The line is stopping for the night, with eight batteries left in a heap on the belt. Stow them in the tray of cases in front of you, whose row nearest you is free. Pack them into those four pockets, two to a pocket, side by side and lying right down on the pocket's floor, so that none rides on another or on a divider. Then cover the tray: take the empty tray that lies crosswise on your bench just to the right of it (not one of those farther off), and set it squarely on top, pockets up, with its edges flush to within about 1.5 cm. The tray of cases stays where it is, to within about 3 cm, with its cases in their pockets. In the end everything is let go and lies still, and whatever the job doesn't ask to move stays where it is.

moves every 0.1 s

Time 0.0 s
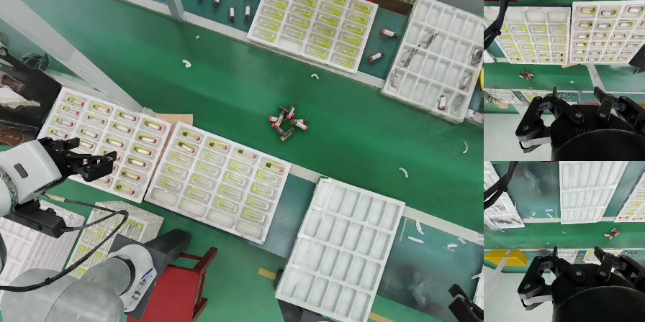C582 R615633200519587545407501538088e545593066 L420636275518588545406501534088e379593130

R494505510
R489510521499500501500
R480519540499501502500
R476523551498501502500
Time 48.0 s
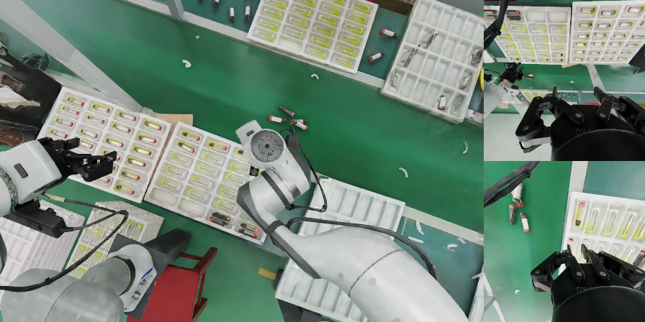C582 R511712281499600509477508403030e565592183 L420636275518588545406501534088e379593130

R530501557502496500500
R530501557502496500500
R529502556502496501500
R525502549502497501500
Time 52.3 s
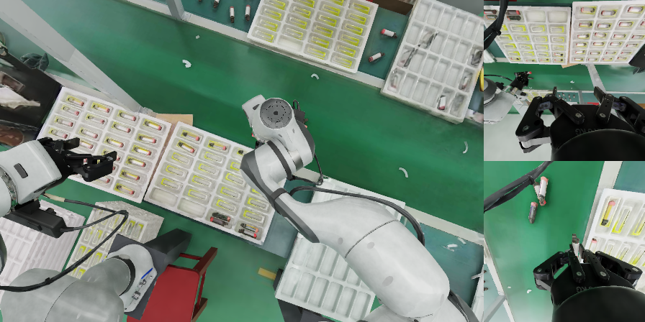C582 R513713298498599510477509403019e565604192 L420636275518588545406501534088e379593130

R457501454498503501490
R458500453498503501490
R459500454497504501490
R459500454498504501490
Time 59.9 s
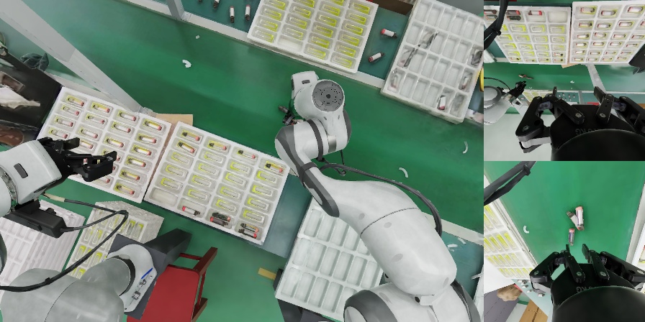C582 R543713325497597526444520419036e570613197 L420636275518588545406501534088e379593130

R503533508500499499500
R503537511
R501533511
R500527510
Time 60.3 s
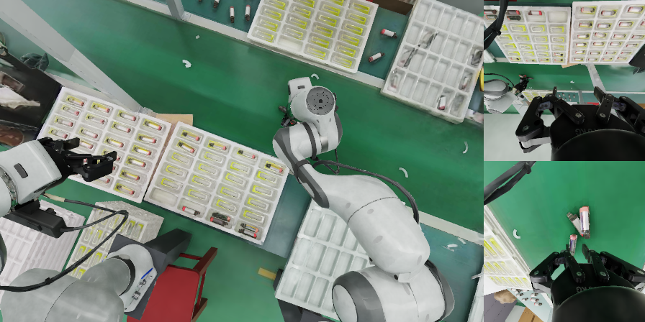C582 R544727327497597525445520419036e569624201 L420636275518588545406501534088e379593130

R501518508
R500514505
R501507503
R501503502
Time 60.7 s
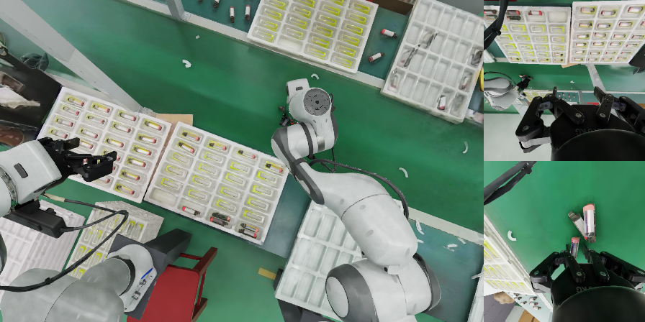C582 R544733329497597526445520419036e568630202 L420636275518588545406501534088e379593130

R501500501500500500464
R501501500500500500464
R501502500500500500468
R501502500500500500477
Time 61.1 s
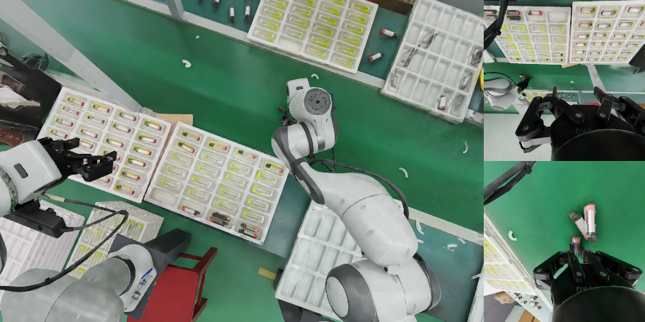C582 R544733329497597526445520419019e568630202 L420636275518588545406501534088e379593130

R500501500500500500481
R500501500500500500481
R500501500500500500481
hold
R501491497
R501480494
R495460483
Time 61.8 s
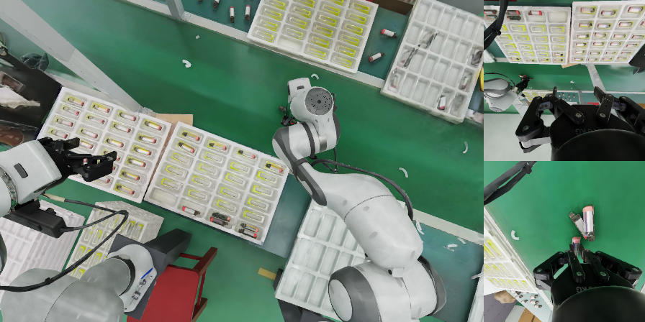C582 R544728328497597526445520419019e569625201 L420636275518588545406501534088e379593130

R488448473499499500490
R473458459498498501490
R464473453497498501490
R455490451497497502490
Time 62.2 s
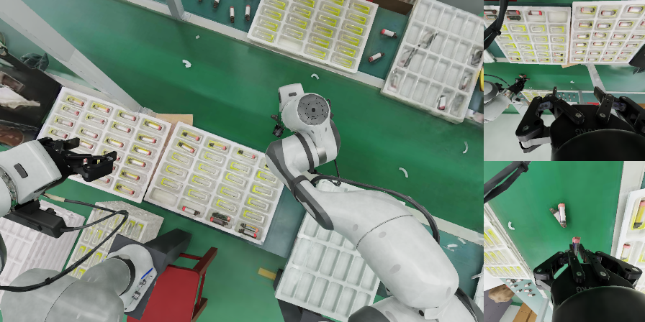C582 R532714312495597523448517416019e568606193 L420636275518588545406501534088e379593130

R454494453498497502490
R454497453497497502490
R454498452497497502490
R453497453497497502490
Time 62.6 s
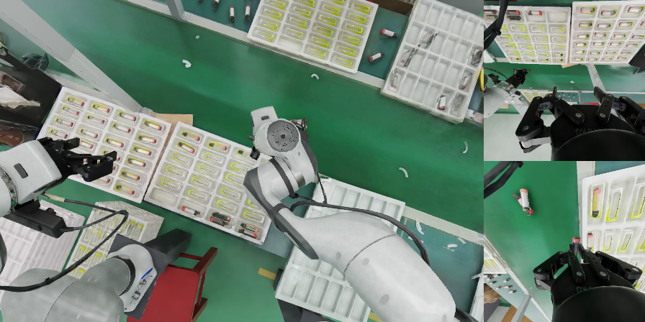C582 R511713293492598518452512413019e563596186 L420636275518588545406501534088e379593130

R454497453497497502490
R455498453497496502490
R454498454497496502490
R454498454497497502490
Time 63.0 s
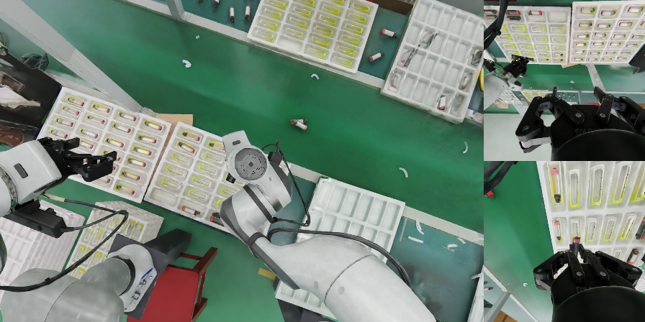C582 R494713276489598513457507410019e559592182 L420636275518588545406501534088e379593130

R454497454497497502490
R454497454497497502490
R454498454497497502490
R455501454498498501490
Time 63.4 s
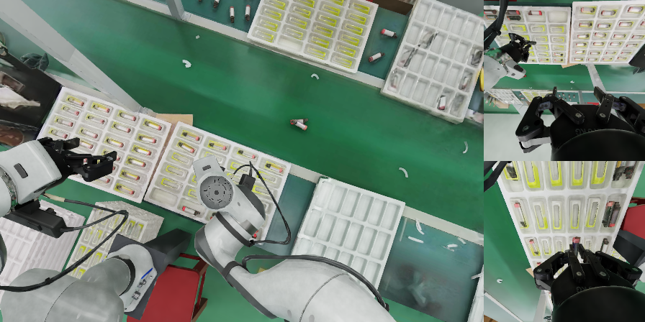C582 R473713257485599508462502407019e553589178 L420636275518588545406501534088e379593130

R455503455498498501490
R462511462
R469517470
R484522485
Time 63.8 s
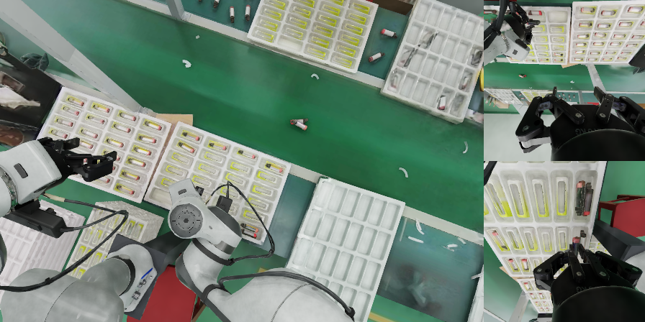C582 R456719239484599505464499407019e545590176 L420636275518588545406501534088e379593130

R493521493
R500510501
R500502502
R500497501
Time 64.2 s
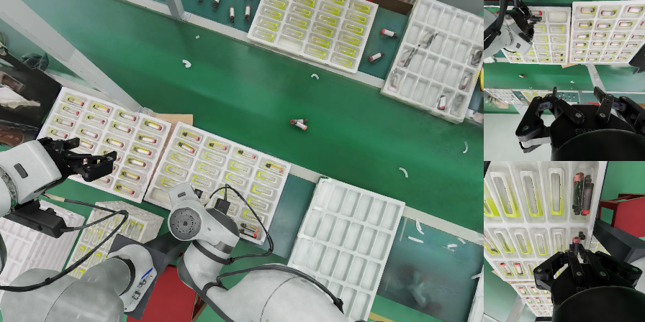C582 R455723238484599505464499407019e543593178 L420636275518588545406501534088e379593130

R501497501
R502498500
R502498500
R501499500
hold
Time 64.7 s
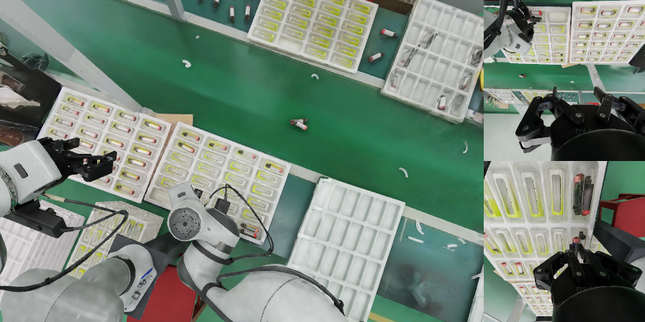C582 R455723238484599506464500407019e543592178 L420636275518588545406501534088e379593130

hold
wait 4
R501506500
R502513500
R500512500
